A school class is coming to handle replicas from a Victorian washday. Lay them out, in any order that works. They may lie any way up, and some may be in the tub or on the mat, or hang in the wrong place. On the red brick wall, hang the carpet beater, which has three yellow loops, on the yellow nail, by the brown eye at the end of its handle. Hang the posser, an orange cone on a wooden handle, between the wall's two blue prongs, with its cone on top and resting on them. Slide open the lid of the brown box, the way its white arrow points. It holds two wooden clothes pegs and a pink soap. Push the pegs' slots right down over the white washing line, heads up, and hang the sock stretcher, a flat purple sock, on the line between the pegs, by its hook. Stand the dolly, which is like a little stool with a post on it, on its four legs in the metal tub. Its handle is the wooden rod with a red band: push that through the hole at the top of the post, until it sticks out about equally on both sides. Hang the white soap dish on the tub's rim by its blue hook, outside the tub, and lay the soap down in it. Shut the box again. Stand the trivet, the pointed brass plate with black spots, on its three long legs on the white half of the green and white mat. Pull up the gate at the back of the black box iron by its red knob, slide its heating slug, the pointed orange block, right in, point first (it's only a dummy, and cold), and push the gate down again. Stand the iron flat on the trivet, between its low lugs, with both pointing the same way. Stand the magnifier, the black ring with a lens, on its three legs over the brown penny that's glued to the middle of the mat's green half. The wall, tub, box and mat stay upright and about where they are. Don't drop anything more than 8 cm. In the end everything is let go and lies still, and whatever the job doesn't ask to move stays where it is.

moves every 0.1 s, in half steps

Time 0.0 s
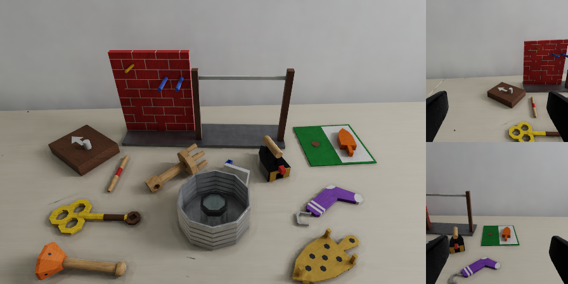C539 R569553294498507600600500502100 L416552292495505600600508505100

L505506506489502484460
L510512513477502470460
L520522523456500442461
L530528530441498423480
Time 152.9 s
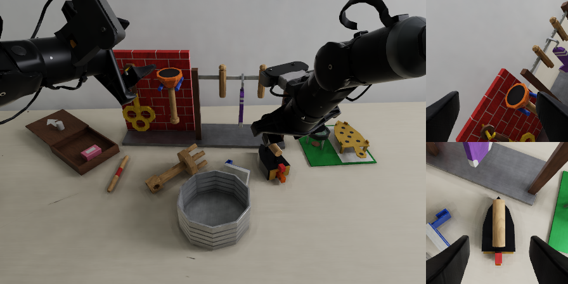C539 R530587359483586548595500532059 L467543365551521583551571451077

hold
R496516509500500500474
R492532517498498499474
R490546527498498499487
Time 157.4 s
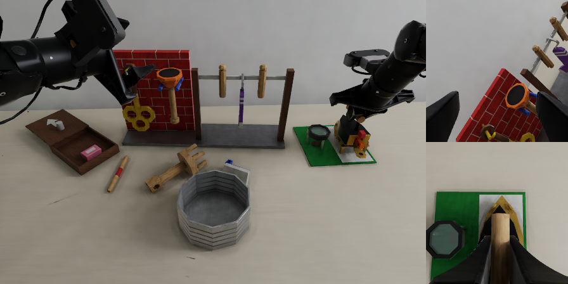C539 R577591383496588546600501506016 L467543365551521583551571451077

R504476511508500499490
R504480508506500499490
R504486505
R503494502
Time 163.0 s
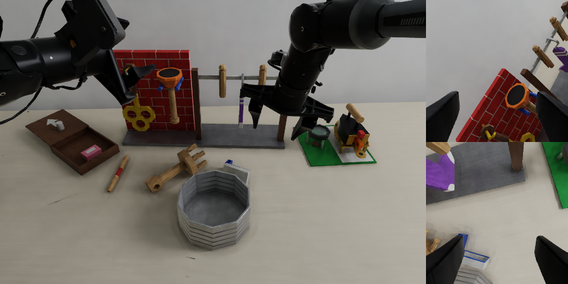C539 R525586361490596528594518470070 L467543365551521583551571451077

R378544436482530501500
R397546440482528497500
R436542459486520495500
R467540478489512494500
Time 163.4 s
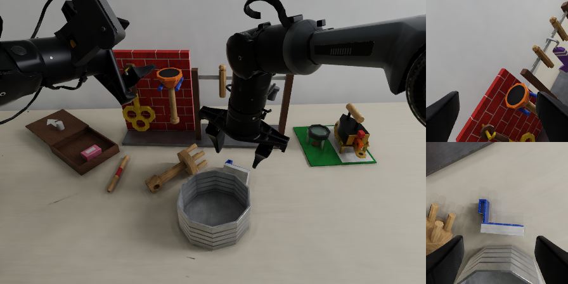C539 R508593351494598519589513456070 L467543365551521583551571451077

R490524493495506494500
R497510500
hold
hold
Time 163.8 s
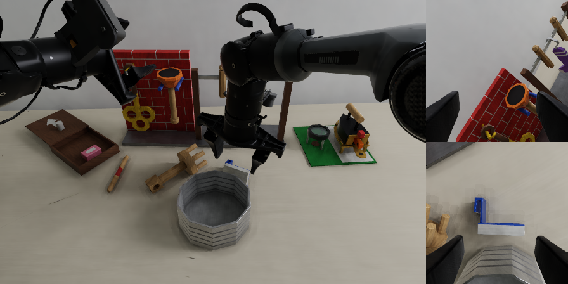C539 R508596351496598517588511454070 L467543365551521583551571451077

hold
hold
hold
hold
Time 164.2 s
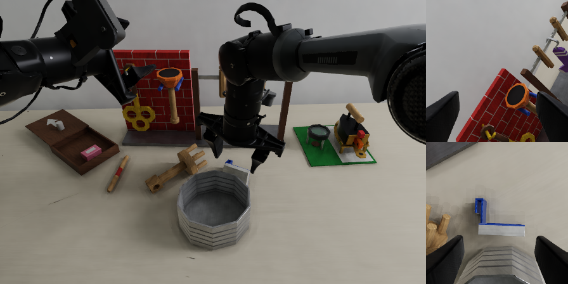C539 R508595351497598518588511454070 L467543365551521583551571451077

hold
hold
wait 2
R500518500497500498500
R497536500493500492500
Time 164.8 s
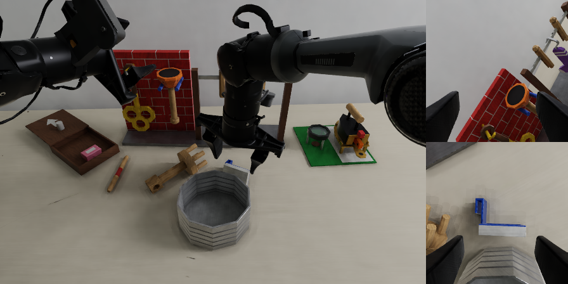C539 R508597351498598517588510454070 L467543365551521583551571451077

R502556501490500490500
R505566504487500490500
R508560503489500492500
R506548505490500493500
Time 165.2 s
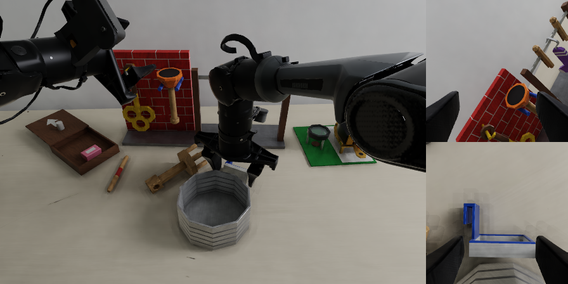C539 R508607351503599511589502454070 L467543365551521583551571451077

R503526502495500496500
R503508502
hold
R503498502
R504498501
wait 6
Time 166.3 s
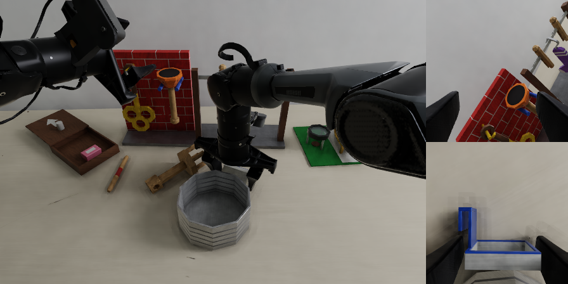C539 R508609352504599509589500454070 L467543365551521583551571451077

R502500501500500500460 L500500500500500500486
R502500501500500500460 L500500500500500500486
R500500500500500500460 L500500500500500500493
R500500500500500500460
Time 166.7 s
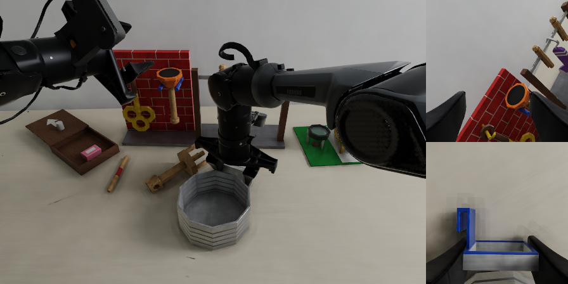C539 R508609352504599509589500454054 L467543365551521583551571451064

R500500500500500500460
R500500500498500499460
R500474500503500502490 L502504497506504509500
R500448500510498507490 L504506495511508518500
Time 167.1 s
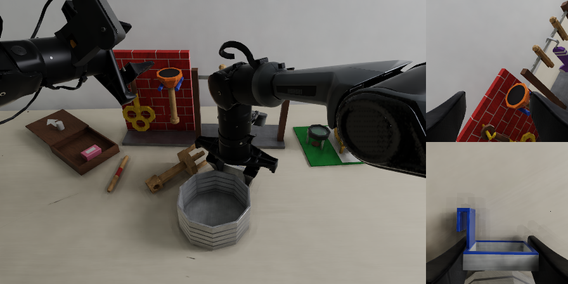C539 R509608351504599510589501454054 L467543365551521583549572451064

R506432509529476502490 L507512490519516534500
R509428522545454497490 L512520484526522545500
R510438533558430489490 L517528478532530557500
R509446534564414485490 L520536473536536565500
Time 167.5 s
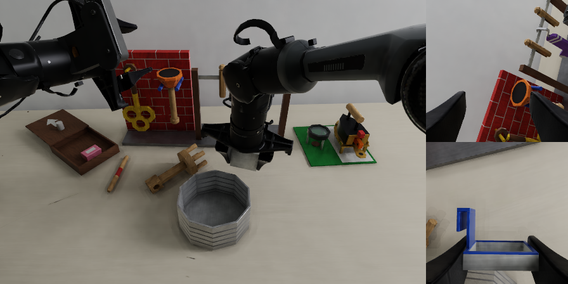C539 R513597354502595532598505479054 L468544364555522580524588460064

R503452530564406481490 L518542469541540568500
R495452526564402481490 L518548466541540568500
R484450518563400480490 L518554463541542568500
R479450514562400481490 L519558462541544568500
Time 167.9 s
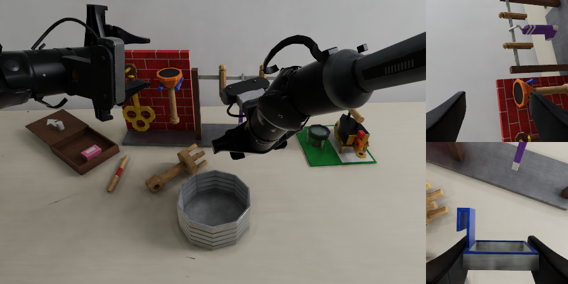C539 R514591357485580558594492534054 L470548359564525573482597482064

R462450504560400483490 L518560459542546567500
R447450497562398484490 L517562455542548564500
R428446489562398487490 L513564452541550561500
R416444482563398490490 L513564450543550560500
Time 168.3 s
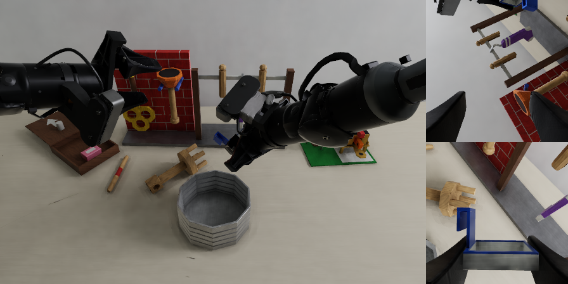C539 R507585357456562564560467573054 L472554353571531563449585515064

R402442477563400493490 L511566448542552557500
R394444471564400495490 L511566448542552554500
R397452470560410497490 L511560456535546544500
R404454475554422501490 L513556462526538535500
